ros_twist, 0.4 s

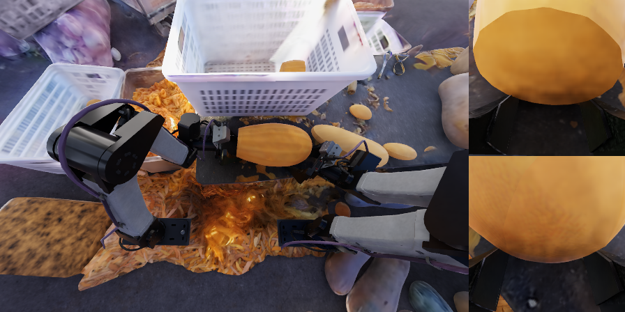R 252 -220 26, 59 78 -18, 80 -61 -1, 87. L 288 -16 20, 1 -99 -16, -100 -1 3, 75. Camera 74 1 564, 32 0 -95, 1 -100 0

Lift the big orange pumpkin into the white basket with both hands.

right_twist: {linear: {x: 0.007, y: 0.004, z: 0.001}, angular: {x: 0.00, y: 0.00, z: 0.00}}
right_gripper: {position: 0.086}
left_twist: {linear: {x: 0.001, y: -0.007, z: 0.000}, angular: {x: 0.00, y: 0.00, z: 0.00}}
left_gripper: {position: 0.074}
